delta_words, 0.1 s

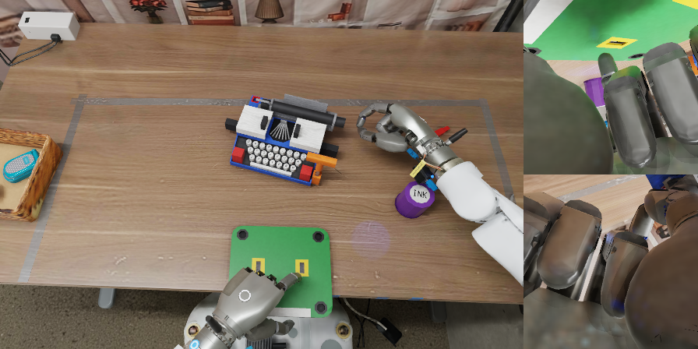R 206 697 457, -74 64 22, -30 0 -96, 0, tips -51 -160 223, -53 -164 224, -30 -138 134, -6 -138 134, 8 -149 123. L 45 758 96, 39 91 16, 19 -24 95, 68, tips -75 126 222, -75 209 223, -35 150 122, -17 156 123, 5 158 114. Camera 778, -1 90 44, 100 1 0

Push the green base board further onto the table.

R right 0 L left 3 away 24 tipaway 0 open 2t500500500i500499500
